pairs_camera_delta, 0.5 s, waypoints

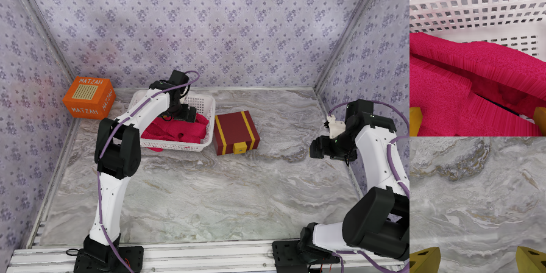R 398 62 793, 0 35 94, 99 9 -4, 60. L -106 -80 967, 4 22 98, 98 16 -8, 90. Camera 848, 2 -57 -82

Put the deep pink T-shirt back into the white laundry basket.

R: position x=+0 y=+0 z=+0 rotation rx=+0.1 ry=-0.1 rz=+0.1 grip=-1 | L: position x=+4 y=-84 z=-88 rotation rx=+10.0 ry=+2.6 rz=-2.3 grip=-1
